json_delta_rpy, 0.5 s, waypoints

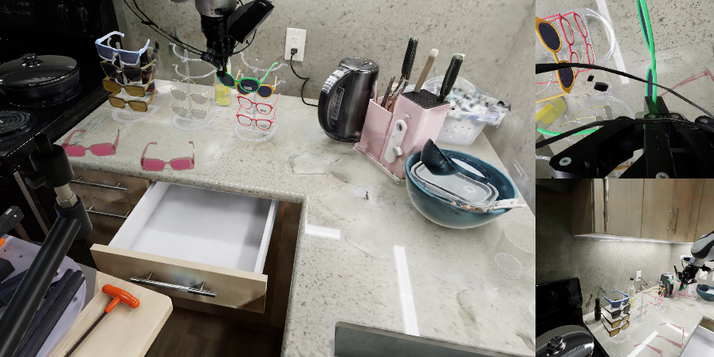R 607 -243 275, 29 8 -96, -95 15 -27, 4. Camera -165 -603 613, 75 22 -63, 32 -95 5

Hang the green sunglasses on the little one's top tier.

{"arm": {"position": {"x": 66.0, "y": 2.8, "z": 9.0}, "rotation": {"roll": 0.9, "pitch": -0.1, "yaw": 4.2}, "grip": 0.00}}
